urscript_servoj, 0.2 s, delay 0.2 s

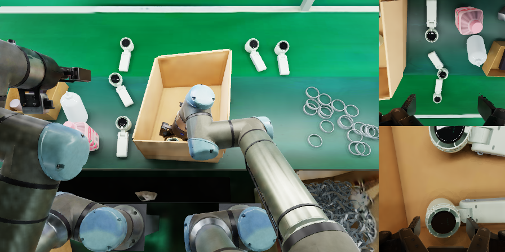R joints 96 -99 136 -123 -72 -160, 300 30 85, -10 29 -95, -25 -93 -25, 69. L joints 73 -126 113 -104 -81 -14, 376 290 407, 48 2 -88, -1 100 2, 87. Camera 27 -27 920, 38 0 -93, 0 -100 0
servoj([1.6819, -1.7345, 2.3741, -2.1473, -1.2643, -2.7876]) # right
rq_move(53) # right
servoj([1.2763, -2.2039, 1.9679, -1.8176, -1.4147, -0.2508]) # left
rq_move(1) # left

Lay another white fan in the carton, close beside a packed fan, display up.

servoj([1.5511, -1.7059, 2.1121, -2.1324, -1.3259, -2.6944]) # right
rq_move(55) # right
